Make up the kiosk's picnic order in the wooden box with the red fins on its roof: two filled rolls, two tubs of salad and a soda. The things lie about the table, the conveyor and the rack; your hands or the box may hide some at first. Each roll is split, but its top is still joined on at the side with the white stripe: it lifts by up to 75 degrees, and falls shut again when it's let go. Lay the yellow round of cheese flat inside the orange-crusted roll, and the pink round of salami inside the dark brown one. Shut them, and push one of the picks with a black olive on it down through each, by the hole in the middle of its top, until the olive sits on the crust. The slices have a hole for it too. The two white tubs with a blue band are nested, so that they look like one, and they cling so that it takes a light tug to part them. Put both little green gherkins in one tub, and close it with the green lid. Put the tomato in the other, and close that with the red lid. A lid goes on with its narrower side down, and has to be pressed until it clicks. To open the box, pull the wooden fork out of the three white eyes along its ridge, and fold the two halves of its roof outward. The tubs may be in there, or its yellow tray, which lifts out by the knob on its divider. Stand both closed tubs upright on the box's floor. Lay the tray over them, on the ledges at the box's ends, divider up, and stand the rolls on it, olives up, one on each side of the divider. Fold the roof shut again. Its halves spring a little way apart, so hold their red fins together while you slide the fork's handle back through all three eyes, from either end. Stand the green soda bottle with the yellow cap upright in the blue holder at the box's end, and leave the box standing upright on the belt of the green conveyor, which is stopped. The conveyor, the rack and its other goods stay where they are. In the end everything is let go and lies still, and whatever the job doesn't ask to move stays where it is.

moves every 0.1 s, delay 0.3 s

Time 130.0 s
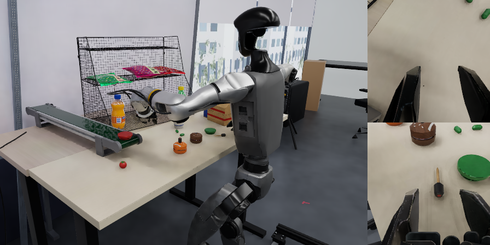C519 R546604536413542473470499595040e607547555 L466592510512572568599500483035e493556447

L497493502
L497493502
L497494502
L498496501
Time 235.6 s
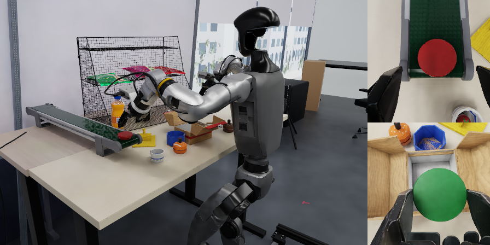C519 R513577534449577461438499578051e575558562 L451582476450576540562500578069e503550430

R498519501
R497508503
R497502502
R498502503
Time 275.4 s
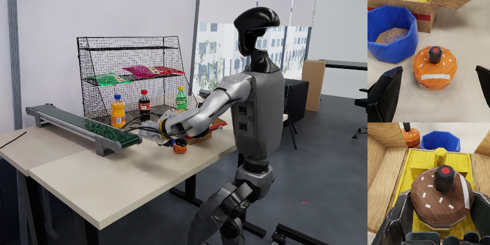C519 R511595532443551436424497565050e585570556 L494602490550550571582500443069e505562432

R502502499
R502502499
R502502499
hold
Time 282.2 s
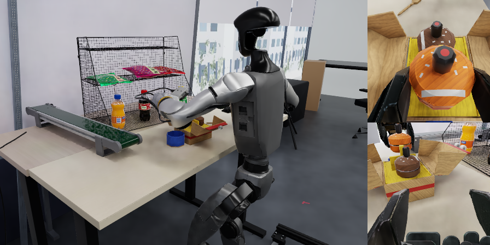C519 R537589558408510463463500593060e609573541 L504589526562550561569502428050e494564455

L500515499
L501510499
L501507498
L501504498
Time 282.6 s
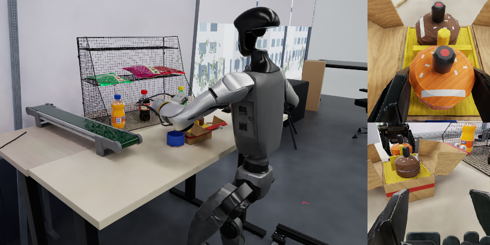C519 R537589558408510463463500593060e609573541 L504594526562550561569502428050e495567456

L501504498
L501504498
L501503499
L501503499
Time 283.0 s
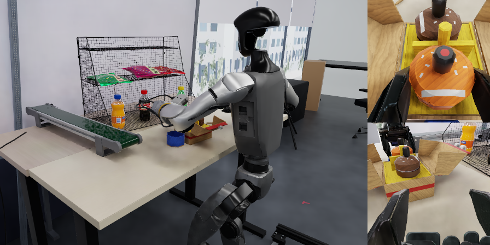C519 R537589558408510463463500593060e609573541 L504595526561550561569502428050e495567456

L501502499
hold
hold
hold
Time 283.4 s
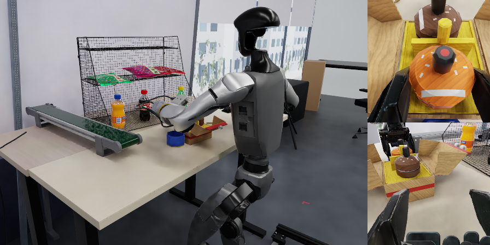C519 R537589558408510463463500593060e609573541 L504596526562551560569501428050e495567456

hold
L500500500501500500514
L500500500500500500511
L500499500500500500508
hold
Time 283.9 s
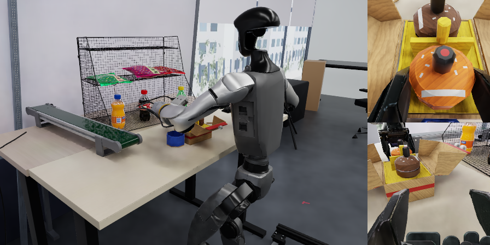C519 R537589558408510463463500593060e609573541 L504596525562551560569501428050e495568456

hold
hold
L500489501
L500480501
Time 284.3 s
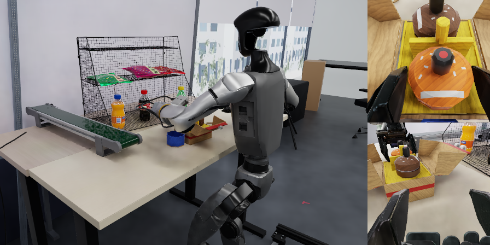C519 R537589558408510463463500593060e609573541 L504597525562551560569501428059e495567456

L500468500
L501463500
L501463500
L502466500
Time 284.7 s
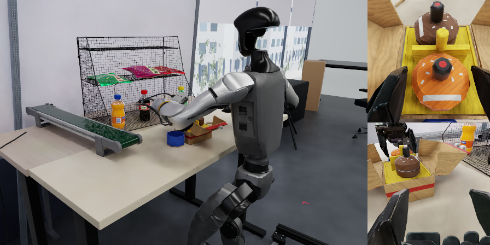C519 R537589558408510463463500593060e609573541 L504592526561551560569502428059e494565456

L501479499
L501490499
L500497500
L499499500
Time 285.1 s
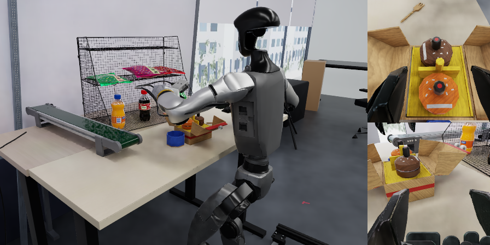C519 R537589558408510463463500593060e609573541 L504580526561551560569502428059e492560455

L498499500
L498499500
hold
hold
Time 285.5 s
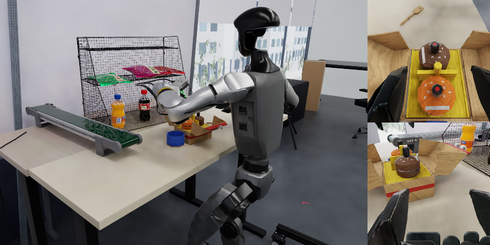C519 R537589558408510463463500593060e609573541 L504579526562551560569501428059e492559455

hold
hold
R497499500496500498460 L503502490503499498460
R495499501491500496460 L506504480505497496460
R484498504485500492460 L512505466510495492460
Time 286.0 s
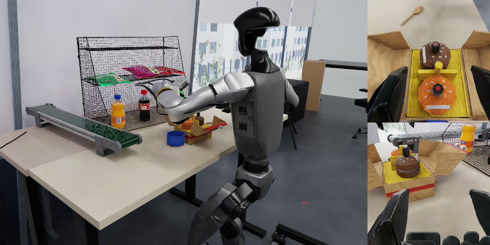C519 R537589558408510463463500593060e609573541 L504579526562551560569501428059e492560454

R475497507481500490473 L516502459514494490473
R463499510477499487488 L518495454519493489488
R457502512475500486500 L518491453521492488500
R454507514474500484500 L515495456521492489500
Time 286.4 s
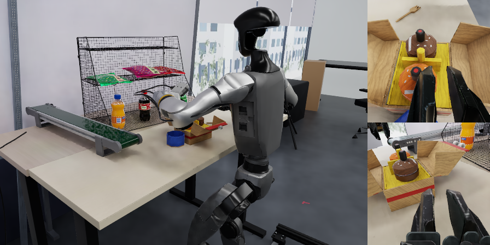C519 R532587560409512461463514592000e606572545 L507584513561541568575498434000e499561442

R455511514474500483500 L512502459521493491500
R463516511476500484500 L510517465516494493500
R473520509478501486500 L508529469511495494500
R479524502482500488500 L511532481506497496500
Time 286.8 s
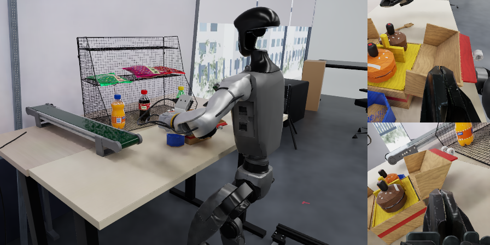C519 R517586565410514458466540585000e594571552 L512584499558518579581499441000e510562427

R479524499486500491500 L516533488503498496500
R474521490492499493500 L522524504501500496500
R470517487496500495500 L525516515499500497500
R472510486 L524508519498501498500
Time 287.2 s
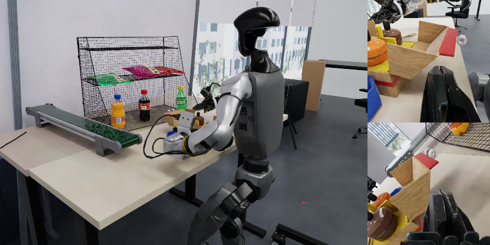C519 R507592567412515455474564572000e579571556 L514591490553502585585503447000e520570425

R476506489 L523504519498502498500
R485502493503499499500 L517503511498502497500
R491499496503498500500 L513503504498502497500
R495498498503498500500 L509503500499501497500
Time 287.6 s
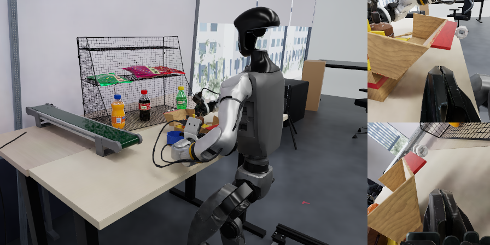C519 R498598563412515454478571567000e570572554 L520596495552500586586503449000e523575427

R496497498 L508503499
R496496496 L508503499e499498499
R495496497 L508503498499502498500e498497498
R496497497 L506502498
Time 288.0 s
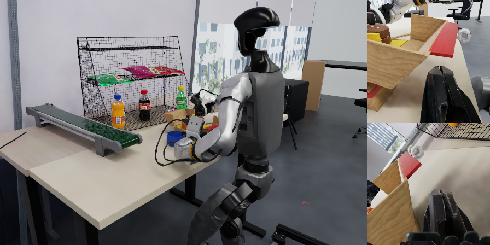C519 R496599562412517455479571568000e568572554 L522596498552500585585503448000e523575428

R498499499 L502500500
hold
hold
R503491496500497500500 L500491500
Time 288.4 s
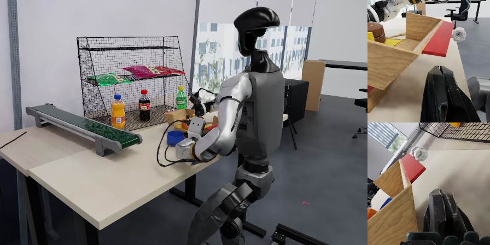C519 R495598562413517454478569568000e567572554 L523597497553500585585501447000e523575428

R506484492500495500500 L499481500
R510476489500490500500 L496472505
R510471487498487500500 L493467510
R514470485498484501500 L488468515
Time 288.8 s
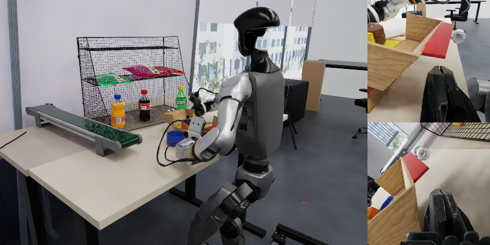C519 R496597561414518452476569569000e568571554 L524595497553500585585501447000e522574427

R516472480498483501500 L485470518
R519479476498482501500 L482474521
R521482474498483500500 L481478522
R523489473498483500500 L479483523
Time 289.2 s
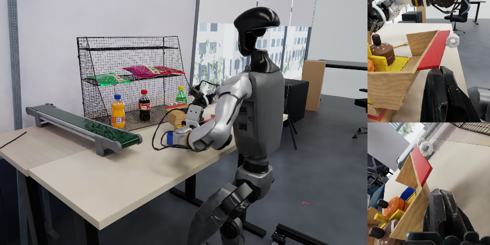C519 R500588557423519439466568565000e571568557 L521585500554501584584501446000e517568426

R524494473498483500500 L477487524
R521500476498485500500 L475495525
R518503481499488500500 L474500525
R511503490500493500500 L477505522
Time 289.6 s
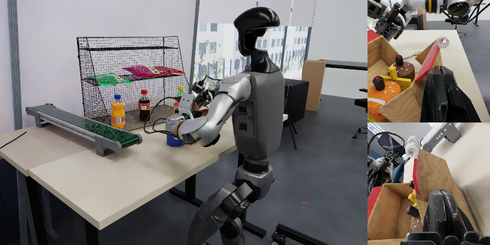C519 R507583548437519424453569556000e574566559 L514578508554499584584502446000e511568431

R505501497 L480506518
L487505510
R500500503 L493503504
R500500503 L497500501
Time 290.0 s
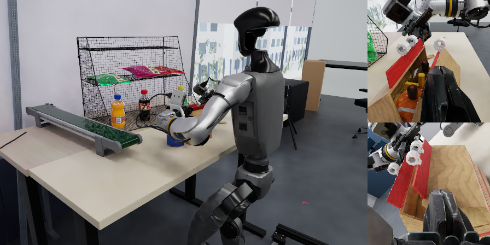C519 R513583541449517416446569548000e575566559 L506577517554499584584501446000e505571439

R500500503 L498498501
R500499502 L498497501
L498497501
L498497501
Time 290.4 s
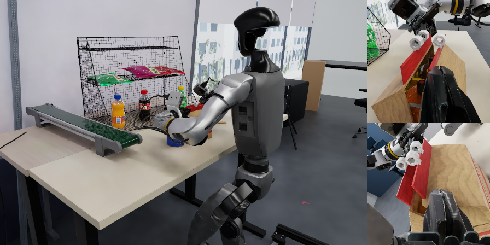C519 R513583541449517416446569547000e575566559 L504579518553500585585499447000e504572441

L498498501
L499498501
hold
hold
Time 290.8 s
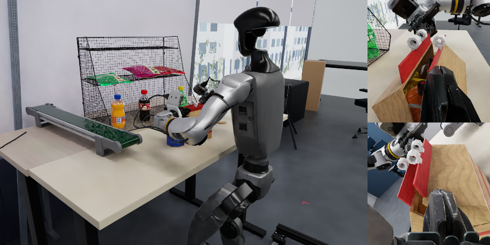C519 R513583542449517416446569548000e576566559 L504578519553500585585500447000e504572441

hold
R498493502499501500540 L505496494500500500540
R496485505499501500540 L511491488500500500540
R498481510502502500535 L504489487497501502540
R501478513503503502516 L494487490495502503540
R510489516506505503505 L480490495491503506528
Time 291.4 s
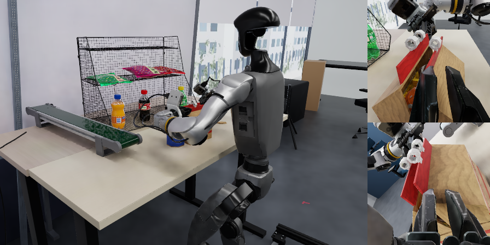C519 R513582542448518417447569548021e576565559 L505578517553501585585500447020e504571440

R516499518509507505500 L473493498488505507513
R526510524515511506500 L468497500487504507500
R530514527519513508500e547495494 L470502499486503506500
R532514529522515509500e550492490 L486510504490501503500
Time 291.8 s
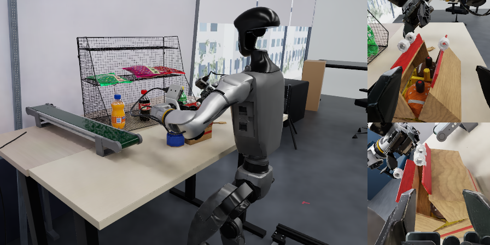C519 R515579548443523421450566556046e579562560 L502573515556511582582503443070e502565438

R531512531524516511500 L501514510494500501500
R531512532525517512500 L507512508
R530510535526518512500 L503506504
R531510537526517511500
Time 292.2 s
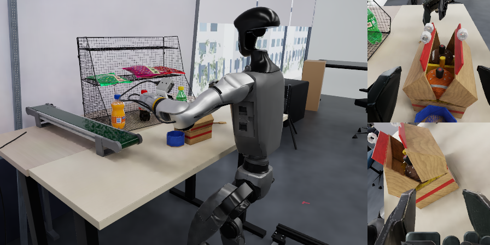C519 R528588559430538439460549577046e595561558 L494573516558524578580501440071e496561444

R533511539527517510500
R531513536523515508500
R529516532519513506500
R519518521513508504500
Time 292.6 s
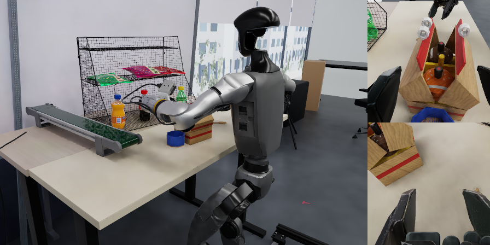C519 R540594570416543467475523594046e608560551 L496575517559526577579500439071e496562445

R513524512507505501500
R506516505503501499500
R505510501
R504505498
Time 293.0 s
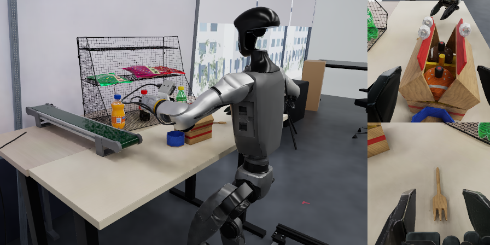C519 R548600580409540488488501599046e611565546 L496576517558526577580500440071e496562445

R503502499
R502502499
R502502499
R502502499
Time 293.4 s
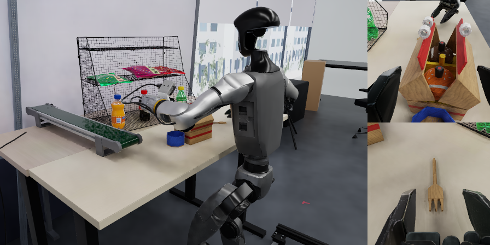C519 R549603581410541489488499599046e610567546 L495576517558526577580500440071e496562445

hold
hold
hold
hold
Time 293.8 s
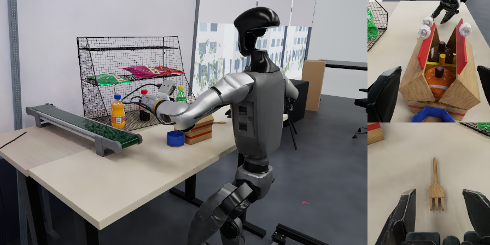C519 R549603580410541489488500599046e610567546 L495576517558526577580500440071e496562445

hold
R496506499 L506502505500503500500
R491512499 L511505510500507500500
R486518499 L516508515499510500500
R485522499 L519510516499512500500
R488519499 L516508512498510501500
R491515499 L513507509498507500500
